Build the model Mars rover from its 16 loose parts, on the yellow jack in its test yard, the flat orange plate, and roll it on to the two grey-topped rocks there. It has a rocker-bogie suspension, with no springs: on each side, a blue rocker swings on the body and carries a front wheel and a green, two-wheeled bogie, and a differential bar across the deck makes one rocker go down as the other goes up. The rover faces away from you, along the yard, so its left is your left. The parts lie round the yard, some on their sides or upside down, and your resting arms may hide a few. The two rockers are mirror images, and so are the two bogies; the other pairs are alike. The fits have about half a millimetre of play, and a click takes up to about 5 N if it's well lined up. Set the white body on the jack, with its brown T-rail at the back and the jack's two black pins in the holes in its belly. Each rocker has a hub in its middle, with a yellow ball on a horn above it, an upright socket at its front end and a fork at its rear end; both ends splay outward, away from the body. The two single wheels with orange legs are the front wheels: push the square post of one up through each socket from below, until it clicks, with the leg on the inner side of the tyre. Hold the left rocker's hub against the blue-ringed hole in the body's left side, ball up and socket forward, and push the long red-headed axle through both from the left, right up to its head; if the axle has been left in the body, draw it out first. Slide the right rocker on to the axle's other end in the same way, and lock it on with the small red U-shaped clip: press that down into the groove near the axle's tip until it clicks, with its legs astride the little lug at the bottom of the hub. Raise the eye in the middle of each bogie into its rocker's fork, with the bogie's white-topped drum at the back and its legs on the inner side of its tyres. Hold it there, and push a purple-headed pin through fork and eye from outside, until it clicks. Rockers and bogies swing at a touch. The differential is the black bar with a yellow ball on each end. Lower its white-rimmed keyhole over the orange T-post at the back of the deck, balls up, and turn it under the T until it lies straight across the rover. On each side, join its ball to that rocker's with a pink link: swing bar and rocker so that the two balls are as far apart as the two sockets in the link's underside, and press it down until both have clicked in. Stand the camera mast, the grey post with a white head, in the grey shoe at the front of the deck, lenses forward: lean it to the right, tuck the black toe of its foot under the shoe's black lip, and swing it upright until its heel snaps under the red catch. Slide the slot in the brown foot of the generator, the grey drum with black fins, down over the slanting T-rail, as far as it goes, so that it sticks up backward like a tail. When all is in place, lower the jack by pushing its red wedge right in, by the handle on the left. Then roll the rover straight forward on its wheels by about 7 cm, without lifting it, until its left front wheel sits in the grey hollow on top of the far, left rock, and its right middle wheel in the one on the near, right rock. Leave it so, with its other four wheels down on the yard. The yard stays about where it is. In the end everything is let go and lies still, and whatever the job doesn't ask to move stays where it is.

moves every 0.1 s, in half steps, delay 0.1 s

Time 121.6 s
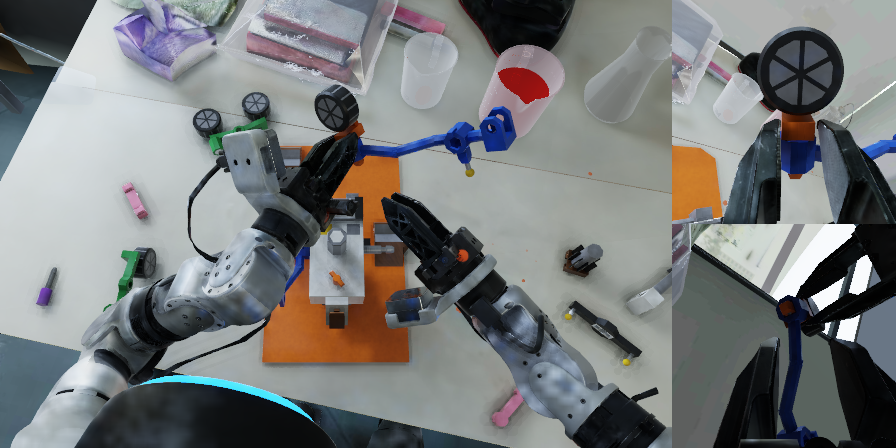C568 R513612300434484573466419452026e569605230 L506605319550510586573443464017e445631269

R505488507457514606500 L513480518520516537490
R505488505459510605500 L506484515514512528490
R507488505459504605500 L501490510506506515490
R507490503459502605500 L495492509503500506490
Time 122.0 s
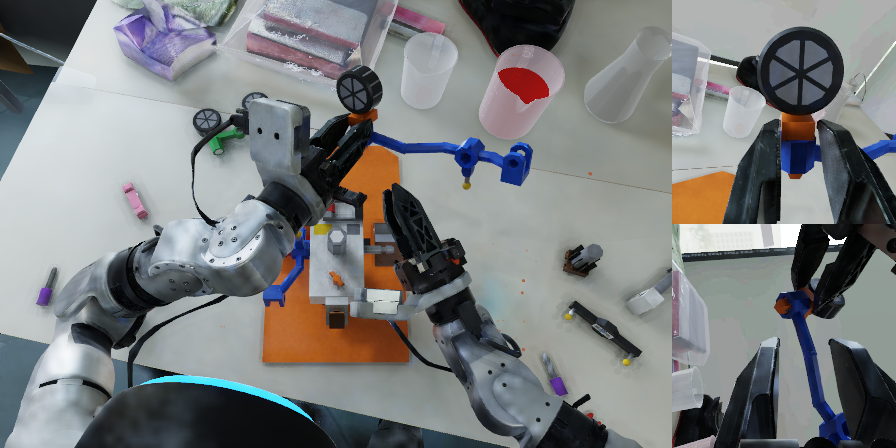C568 R514609303457469585521405476026e566617229 L509602320557512581579466449017e442622276

R506490501459496605500e463568483 L495490507
R504490499462492607500e455568483 L493488509
R504488501468488608500 L493488509
R502486502472484607500 L493486509
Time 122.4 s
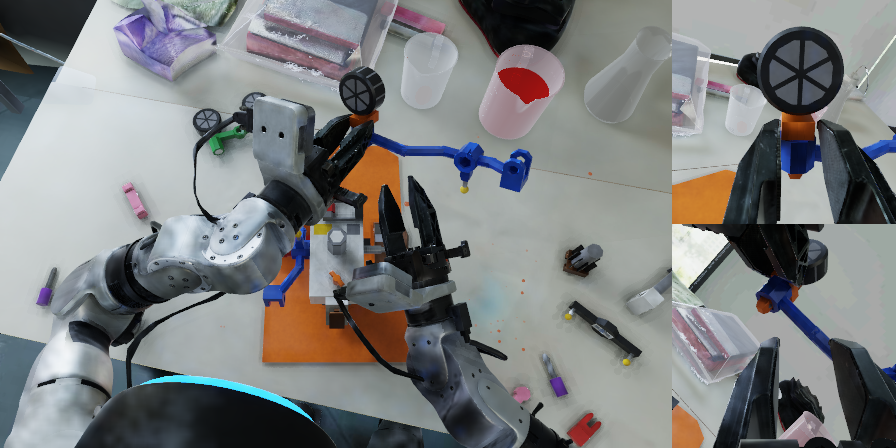C568 R518608305478470593576435496026e559629227 L510603320557513581580468449017e442621276

R502488500474480609500 L493488507
R502490498476478611500 L495492505
R502490498480476610500 L496496503
R500490498484474612500
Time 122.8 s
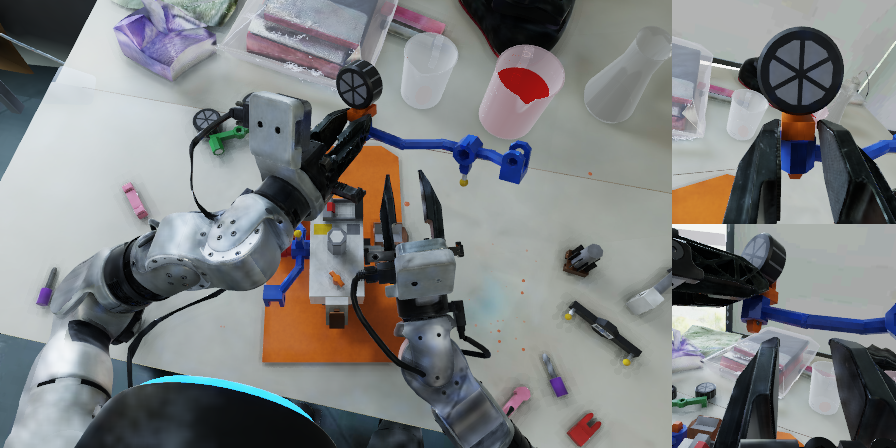C568 R520608306490474596599497510026e550638226 L509601321557512582580468449017e442621276

R501492496488474611500
R503494495491472613500
R503494495494472610500
R504492497496474610500
